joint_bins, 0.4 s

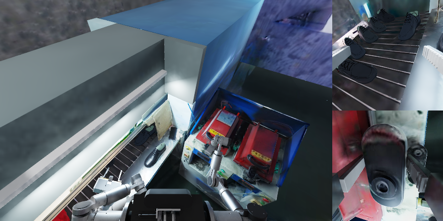R joints 145 -98 -74 -80 -30 114 110, 512 -382 170, 24 -19 -95, -70 64 -31, 50. L joints -125 -128 -38 -124 127 -110 -47, 331 401 174, 94 -1 -35, -12 -95 -29, 92. Camera -52 8 1267, 68 0 -73, 0 -100 0

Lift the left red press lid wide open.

128 128 128 127 128 128 130 168 128 128 128 128 128 128 128 255
